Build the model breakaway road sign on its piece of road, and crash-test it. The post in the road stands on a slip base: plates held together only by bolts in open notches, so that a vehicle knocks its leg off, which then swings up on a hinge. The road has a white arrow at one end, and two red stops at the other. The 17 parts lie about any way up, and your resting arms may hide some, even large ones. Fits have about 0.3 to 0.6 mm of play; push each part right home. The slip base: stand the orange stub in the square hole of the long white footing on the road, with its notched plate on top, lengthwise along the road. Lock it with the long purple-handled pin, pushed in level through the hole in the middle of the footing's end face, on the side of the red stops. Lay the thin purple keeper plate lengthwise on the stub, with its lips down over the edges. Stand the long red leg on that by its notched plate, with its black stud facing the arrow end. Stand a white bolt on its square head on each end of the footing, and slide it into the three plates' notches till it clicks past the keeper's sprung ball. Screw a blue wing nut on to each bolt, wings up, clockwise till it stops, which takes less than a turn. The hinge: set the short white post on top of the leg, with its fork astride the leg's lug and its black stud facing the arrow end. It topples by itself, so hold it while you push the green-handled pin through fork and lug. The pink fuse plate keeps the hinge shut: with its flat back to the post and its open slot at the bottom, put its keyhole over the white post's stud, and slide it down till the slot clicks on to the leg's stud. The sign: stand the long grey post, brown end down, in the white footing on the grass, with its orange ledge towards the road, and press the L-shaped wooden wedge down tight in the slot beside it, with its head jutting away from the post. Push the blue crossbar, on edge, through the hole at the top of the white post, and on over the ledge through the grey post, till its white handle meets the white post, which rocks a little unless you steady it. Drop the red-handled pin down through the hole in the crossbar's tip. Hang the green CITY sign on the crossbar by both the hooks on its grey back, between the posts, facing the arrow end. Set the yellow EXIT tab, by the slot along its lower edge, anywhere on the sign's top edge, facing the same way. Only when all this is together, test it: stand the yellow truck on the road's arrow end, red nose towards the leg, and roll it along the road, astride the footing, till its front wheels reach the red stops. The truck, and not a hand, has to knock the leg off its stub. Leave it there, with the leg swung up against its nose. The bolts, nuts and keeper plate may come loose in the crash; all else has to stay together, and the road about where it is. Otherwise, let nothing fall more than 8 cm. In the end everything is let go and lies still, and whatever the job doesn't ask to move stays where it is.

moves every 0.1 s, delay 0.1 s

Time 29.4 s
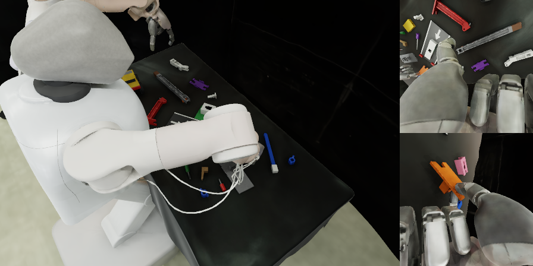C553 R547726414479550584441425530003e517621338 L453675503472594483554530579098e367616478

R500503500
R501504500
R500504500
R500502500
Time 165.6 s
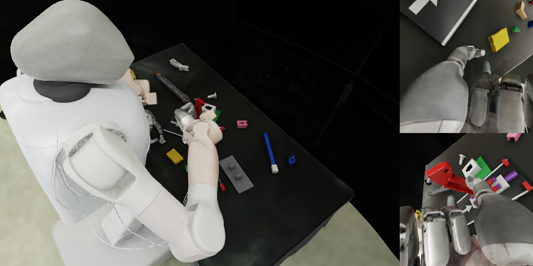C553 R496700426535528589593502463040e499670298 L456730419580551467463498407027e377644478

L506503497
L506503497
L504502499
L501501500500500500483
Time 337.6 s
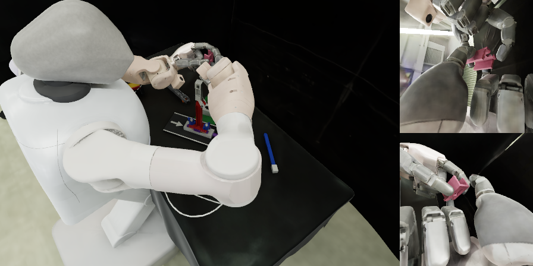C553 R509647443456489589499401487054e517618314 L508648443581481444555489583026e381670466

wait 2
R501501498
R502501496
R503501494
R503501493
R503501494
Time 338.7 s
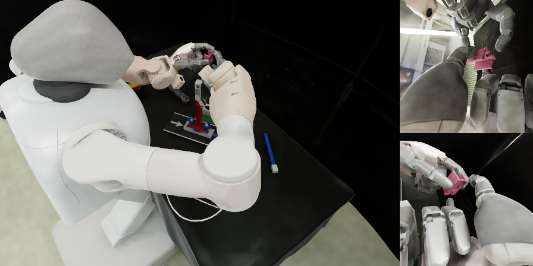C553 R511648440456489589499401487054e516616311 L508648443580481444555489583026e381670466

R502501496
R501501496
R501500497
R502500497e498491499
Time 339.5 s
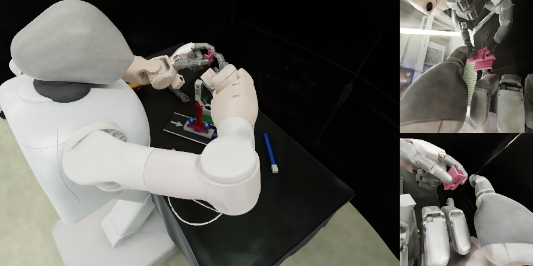C553 R513648437457489589499401487054e515614309 L508648443580481444555489583026e381670465

R501500497
R501501497
R501501496e498493499
R501500497e498491500
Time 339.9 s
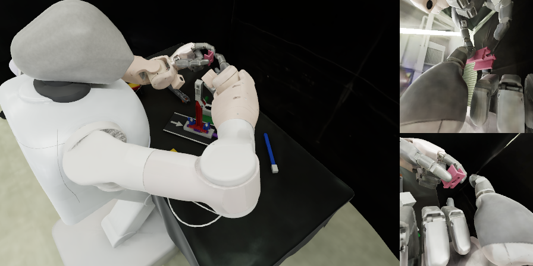C553 R513648435457489589499401487054e515614308 L508648443580481444555489583026e381670465

hold
hold
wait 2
L490500511499499500490e488498501
L468499532497497500490e463492502
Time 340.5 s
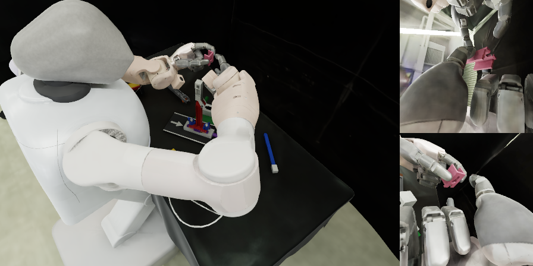C553 R514648435456489589499401487054e514612307 L507648443580481444555489583026e379669466

L452497543496496499490e447485502
L461497532498498500490e458485501
L483500513e482492500
L497500502
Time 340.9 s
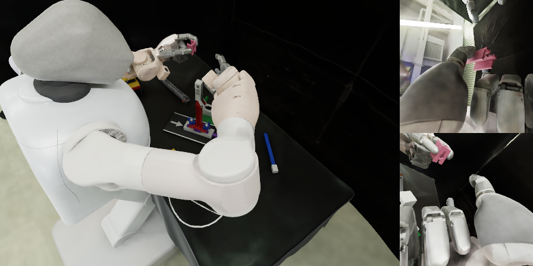C553 R514648435456489589499401487054e514612307 L492646456582479447552492585026e364665466

hold
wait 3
L501512497499498500490e501508495
L503540485496495500490e504524483
L502568468494492501490e506540468
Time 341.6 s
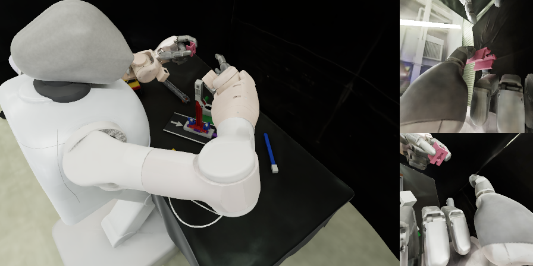C553 R514648435456489589499401487054e514612307 L492651455583478449550493586026e364668463

L498576453493491501490e504545456
L494563449494492501490e502538454
L494539461496495501490e500524467
L497513484e500509487
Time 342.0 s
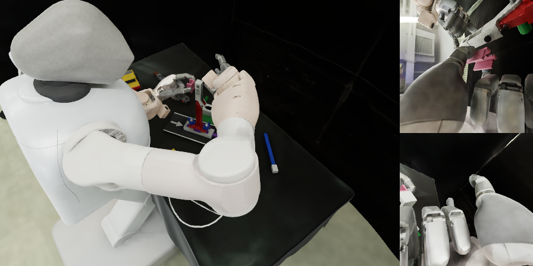C553 R514648435456489589499401487054e514612307 L491679437589476462540501592026e365683449

L499502497
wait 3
L501500500
L502501500
L502501500
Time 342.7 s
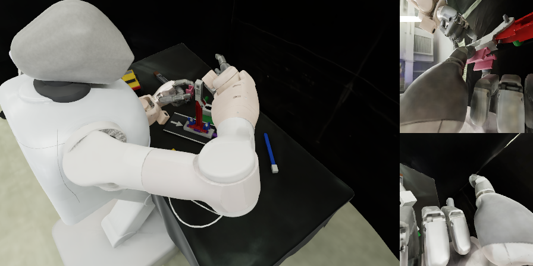C553 R514648435456489589499401487054e514612307 L491681435589475463539502592026e365686445

L502501499e498509482
L503501499e497511478
L502503499
hold
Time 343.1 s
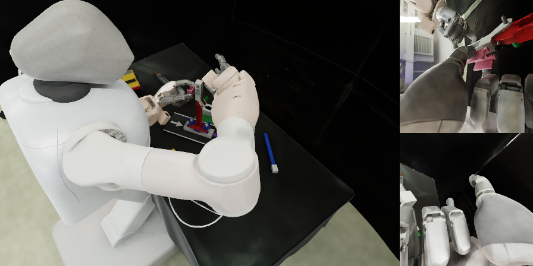C553 R514648435456489589499401487054e514612307 L492681434589475463539501592026e365688440

hold
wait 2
L501501499501500500490
L502501499
L502500499
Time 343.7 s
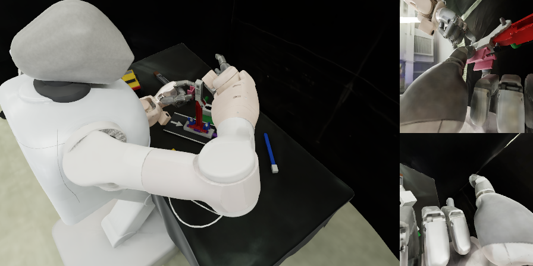C553 R514648435456489589499401487054e514612307 L492682434589476463539501592026e365689439

L502500499e500506486
L502500499e499507483
L502501499
L502501499
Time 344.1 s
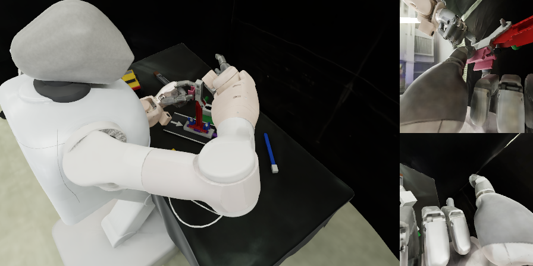C553 R514648435456489589499401487054e514612307 L493681434589475463539501592026e365690436

L502500499
L503500499
L503500499e502505489
L503500499e501505488
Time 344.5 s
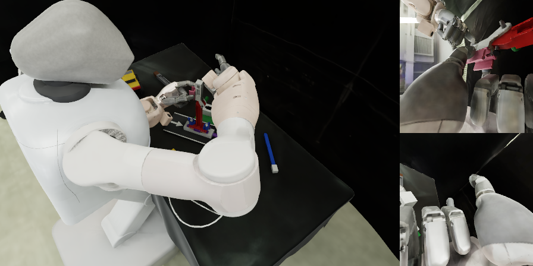C553 R514648435456489589499401487054e514612307 L494681433589476463539501592026e366691435

L502501499
hold
hold
hold
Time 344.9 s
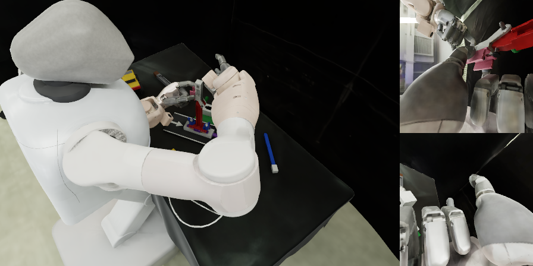C553 R514648435456489589499401487054e514612307 L494682433589475463539501592026e366692432

hold
L501501500
L501503500
L500503500
L500503500
L500503500
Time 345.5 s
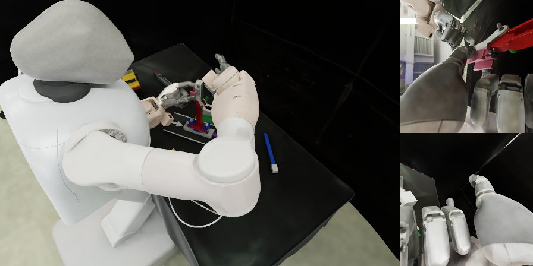C553 R514648435456489589499401487054e514612307 L494682433589476463539500592026e367692432

L500503500e500503492
L500503500e500503491
L500503500
L500503500
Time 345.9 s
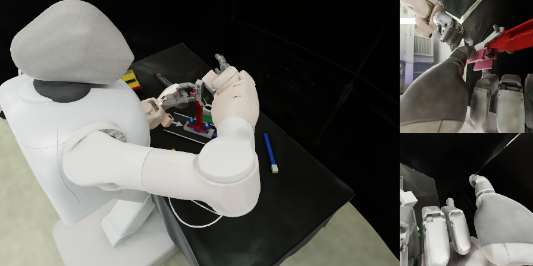C553 R514648435456489589499401487054e514612307 L494684433589476463539501592026e367693430

L500503500
L500503500499501500490
L500503500
L500502500
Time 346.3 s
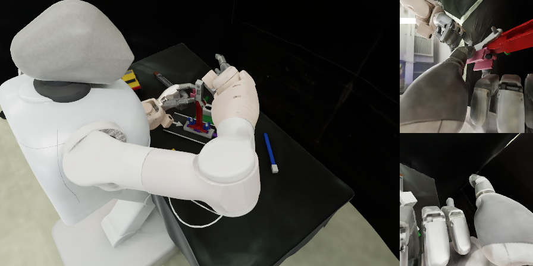C553 R514648435456489589499401487054e514612307 L494685433589475462539501592026e367693429

hold
hold
hold
L500501500500500500524
L500501500500500500524
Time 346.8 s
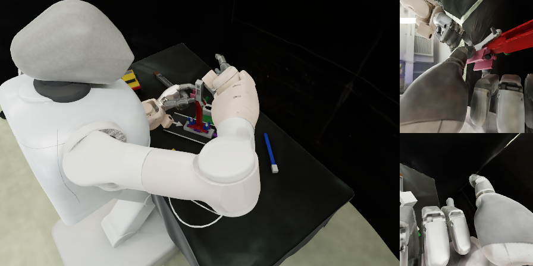C553 R514648435456489589499401487054e514612307 L494685433589475462540501592027e367693429

L500500501500500500515
hold
hold
hold
